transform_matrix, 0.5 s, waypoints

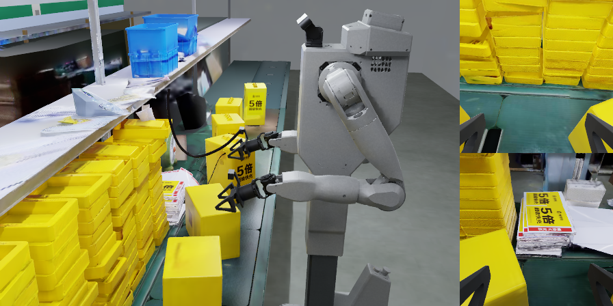R 441 -252 380, 94 -2 -35, -2 -100 0, 89. L 437 254 362, 92 0 -39, 0 -100 1, 89. Base. Camera 240 1862 1153, 9 -93 -34, -100 -10 0
right matrix: 0.349 -0.018 0.937 0.441 -0.003 -1.000 -0.019 -0.252 0.937 0.004 -0.349 0.380; gripper: 0.089
left matrix: 0.395 -0.001 0.919 0.437 0.007 -1.000 -0.004 0.254 0.919 0.008 -0.395 0.362; gripper: 0.089
base: 0.000 0.000 0.000

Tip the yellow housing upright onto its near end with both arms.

left matrix: 0.394 -0.001 0.919 0.437 0.007 -1.000 -0.004 0.254 0.919 0.008 -0.394 0.362
base: 0.017 -0.007 0.000
